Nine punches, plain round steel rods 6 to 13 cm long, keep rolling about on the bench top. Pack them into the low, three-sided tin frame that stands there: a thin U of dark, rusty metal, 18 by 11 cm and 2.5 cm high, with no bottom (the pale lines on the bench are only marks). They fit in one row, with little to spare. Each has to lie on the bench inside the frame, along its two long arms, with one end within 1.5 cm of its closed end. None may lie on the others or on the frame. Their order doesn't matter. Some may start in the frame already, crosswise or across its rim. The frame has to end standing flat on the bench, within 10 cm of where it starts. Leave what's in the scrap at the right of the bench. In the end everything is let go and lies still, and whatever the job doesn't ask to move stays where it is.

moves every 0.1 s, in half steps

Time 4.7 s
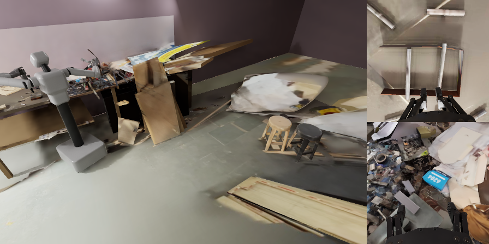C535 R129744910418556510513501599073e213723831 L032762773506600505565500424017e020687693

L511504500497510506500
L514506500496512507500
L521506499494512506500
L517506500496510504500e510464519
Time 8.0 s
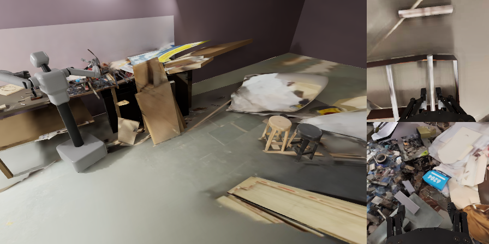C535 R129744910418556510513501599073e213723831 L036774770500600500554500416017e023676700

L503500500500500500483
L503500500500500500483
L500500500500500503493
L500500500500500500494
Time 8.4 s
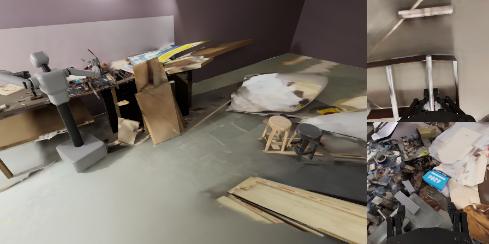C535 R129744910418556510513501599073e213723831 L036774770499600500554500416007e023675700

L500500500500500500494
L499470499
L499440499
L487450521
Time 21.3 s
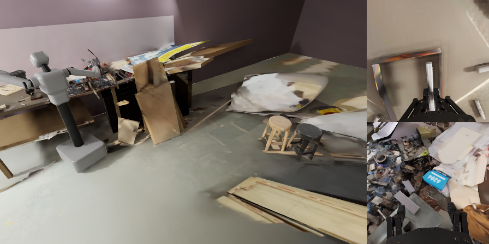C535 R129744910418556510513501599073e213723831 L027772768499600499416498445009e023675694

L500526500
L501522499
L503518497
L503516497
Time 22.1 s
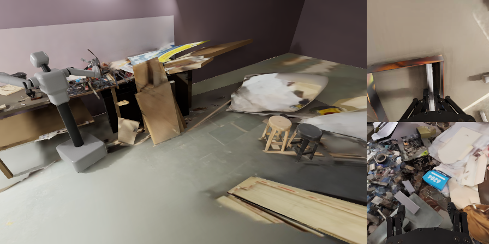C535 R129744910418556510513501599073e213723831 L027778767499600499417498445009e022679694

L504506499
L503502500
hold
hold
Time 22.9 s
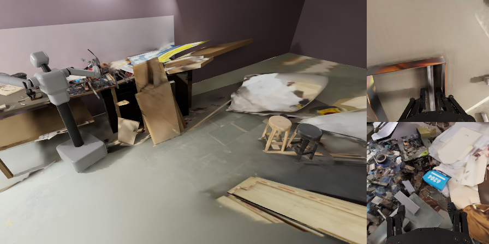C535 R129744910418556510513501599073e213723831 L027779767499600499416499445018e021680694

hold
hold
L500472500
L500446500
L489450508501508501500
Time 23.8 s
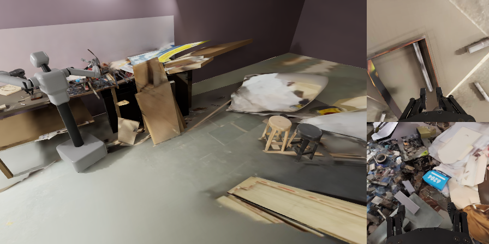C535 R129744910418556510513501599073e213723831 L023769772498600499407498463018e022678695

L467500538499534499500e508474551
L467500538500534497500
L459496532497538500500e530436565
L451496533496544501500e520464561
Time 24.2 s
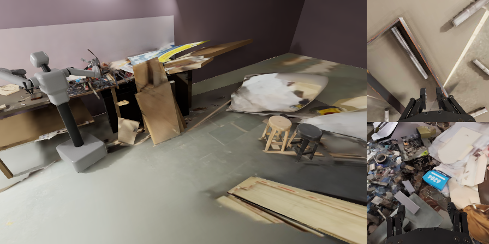C535 R129744910418556510513501599073e213723831 L017769779500600501401500484018e024673705

L449496536496546501500e513482560
L451498539497548500500e516486562
L451498539496548499500e518488564
L451500536496546499500e516498562
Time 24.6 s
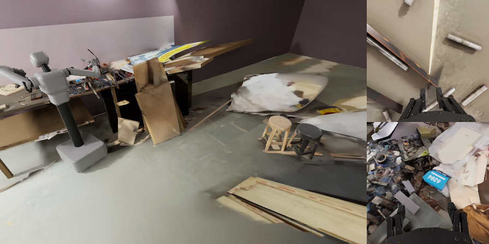C535 R129744910418556510513501599073e213723831 L008768788500600500402500520018e027670717

L456502535497540500500
L460506533499536501500
L461506535499536501500
L460508533499534501500e494540534
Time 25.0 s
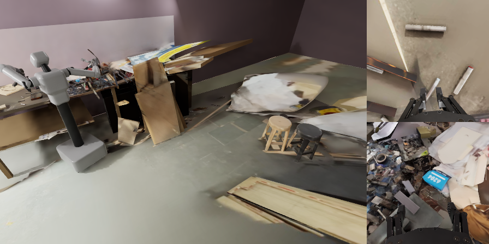C535 R129744910418556510513501599073e213723831 L000769795499600499412499548018e029672727

L460508533500534500500e490548530
L484506524501518496500
L484504521500516500500
L478504524500522500500
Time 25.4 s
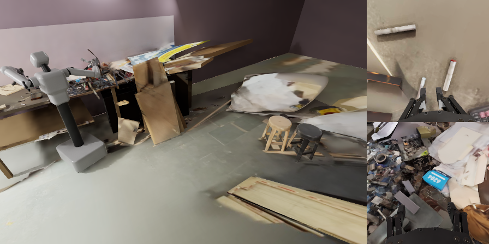C535 R129744910418556510513501599073e213723831 L000770800499600499422500563018e029678732

L476504521500520500500
L484504510500510500500
L486502508500508500500
L487502510500512500500
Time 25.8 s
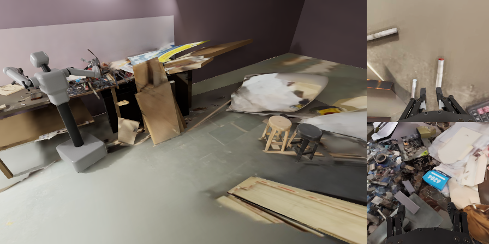C535 R129744910418556510513501599073e213723831 L000770803499600499429500571018e029682736

L486502511500510500500
L487502510500510500500
L486502508500510500500
L489502508499510501500
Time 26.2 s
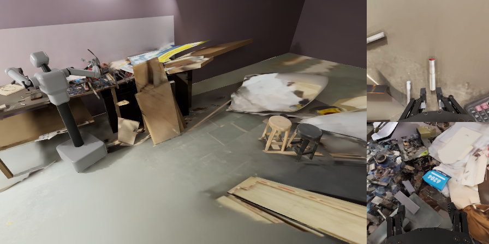C535 R129744910418556510513501599073e213723831 L000770805499600499435500576018e030684739

L490502507499508501500
L494502503
L496502499
hold
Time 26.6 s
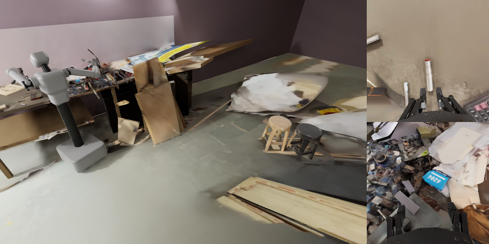C535 R129744910418556510513501599073e213723831 L000770806499600499438500578018e031686741

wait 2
L499514499
L500526497
L501528499500498500500
L501520499
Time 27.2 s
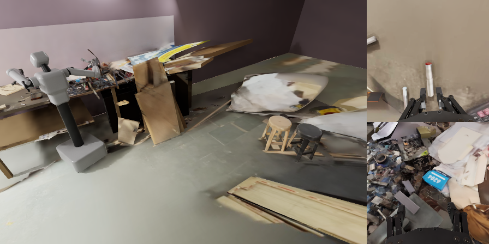C535 R129744910418556510513501599073e213723831 L000774806499600499437500578018e031688741

L501516499
L500514500
L500516500
L499516499
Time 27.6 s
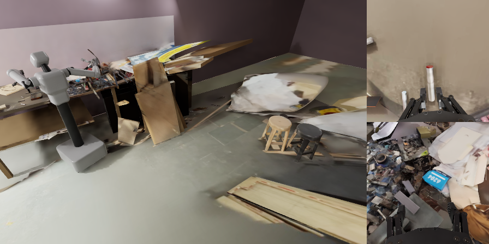C535 R129744910418556510513501599073e213723831 L000778806499600499437500578018e030689742

L499516501
L499508501
hold
hold
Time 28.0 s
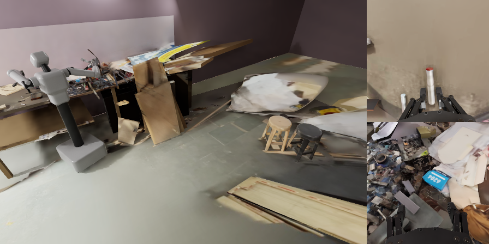C535 R129744910418556510513501599073e213723831 L000779806499600499437500578018e030690742

hold
L500502500500500500481
L500502500500500500481
L500500500500500500490
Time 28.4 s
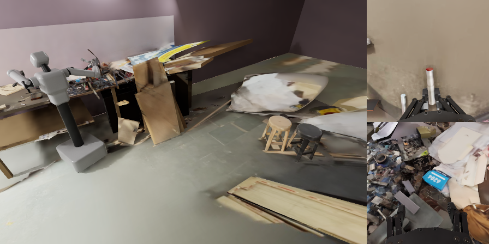C535 R129744910418556510513501599073e213723831 L000779806499600499437500578011e030690742

L500500500500500500490
L500500500500500500490
L500486500
L500470500
L504454496501494499490
L513450490501488499490
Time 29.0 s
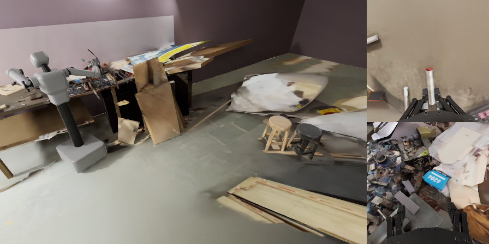C535 R129744910418556510513501599073e213723831 L000773805499600499435500576011e030686740

L526460478500476500490
L539472471501466501490
L541486465500464500490
L543492464501464499490
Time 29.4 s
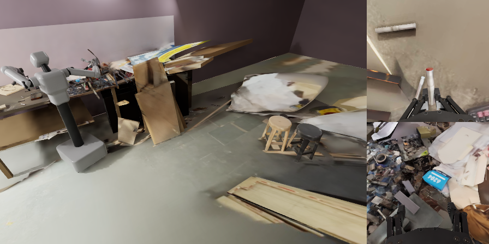C535 R129744910418556510513501599073e213723831 L000769800499600499420500560011e029678732

L544496465501464499490
L544494465500464500490
L546496467500466500490e481500446
L546496467501466499490e480506445
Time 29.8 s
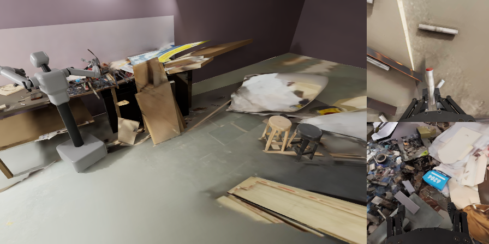C535 R129744910418556510513501599073e213723831 L005769792498600499405499532011e026674721

L547498468503464497490
L544496465501464499490
L547498465500464497490
L544500465499466499490e519452482
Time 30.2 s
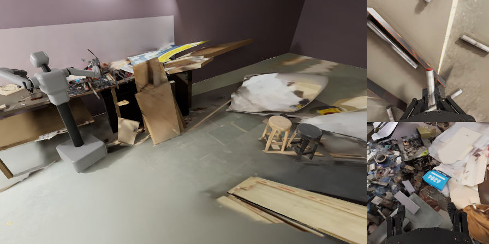C535 R129744910418556510513501599073e213723831 L015769786501600500400501505011e024674712

L536500459499462504490
L539502457499460504490
L542502454499458501490e533440485
L539502454497460503490e534444486
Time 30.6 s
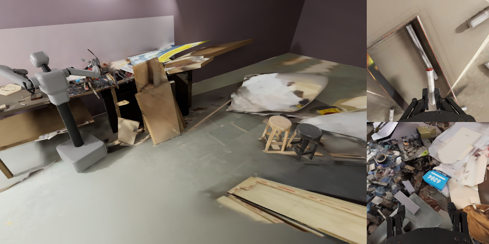C535 R129744910418556510513501599073e213723831 L022770780501600501402501479011e028665709

L517500469497480503490
L517500478499484501490
L524500479500476500490
L524500476499480501490e498502475
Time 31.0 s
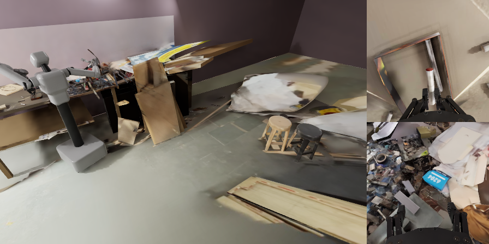C535 R129744910418556510513501599073e213723831 L027770774499600499408499460011e032659708

L513500485500490503490e482522470
L518500493501492499490
L520500492501488499490
L514500489500490500490e489516477
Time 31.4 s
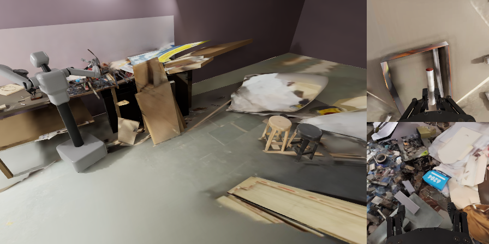C535 R129744910418556510513501599073e213723831 L029771771499600499412498452011e031661704

L513498487500492500490e482528473
L518500493503490497490
L518500493501490499490
L513498493500492500490e488522481
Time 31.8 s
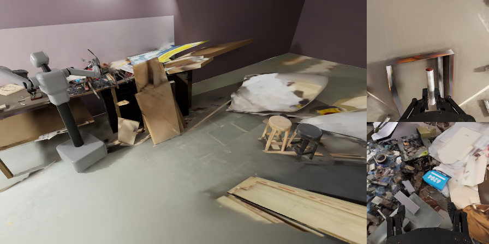C535 R129744910418556510513501599073e213723831 L032771769499600499416498446011e029664700

L506498494e486524483
L510500502
L506500503
L504500501
L504498501
L504498501
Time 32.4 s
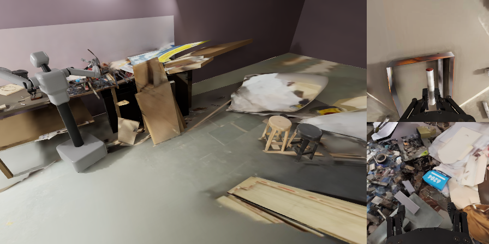C535 R129744910418556510513501599073e213723831 L032771769499600499416498445011e027666698

hold
hold
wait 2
L500516500
L500530500
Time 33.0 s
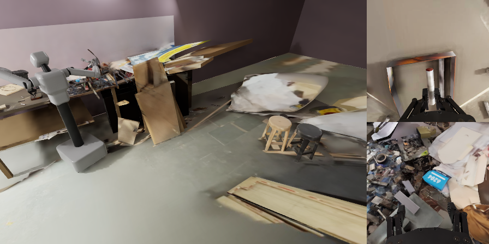C535 R129744910418556510513501599073e213723831 L032772770499600500416499445011e027667698

L503524497e482538496
L503522494e479542490
L507524496
L506522494
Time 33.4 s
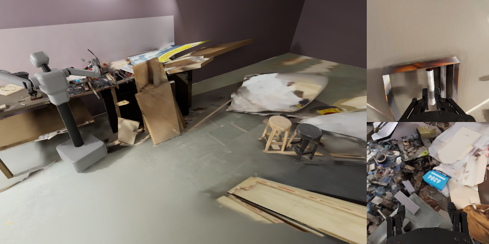C535 R129744910418556510513501599073e213723831 L033777769499600500416499445011e024674697

L500516494
L497512494e490526490
L493508490e490528484
L493504490
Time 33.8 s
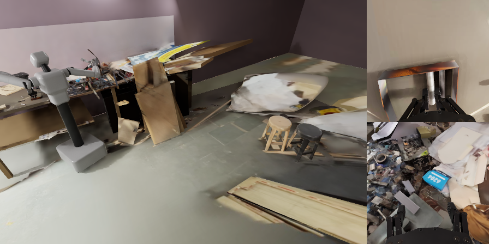C535 R129744910418556510513501599073e213723831 L032779768499600500417499445011e022677696

L490502490
L490502490
L493502493
L497502497e497510494
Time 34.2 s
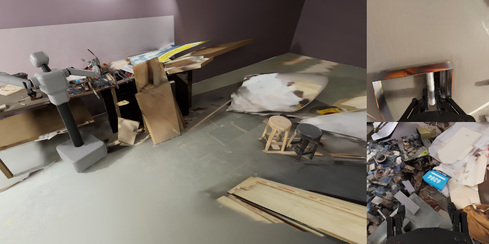C535 R129744910418556510513501599073e213723831 L031779766499600500416499445011e022678694

hold
hold
hold
hold
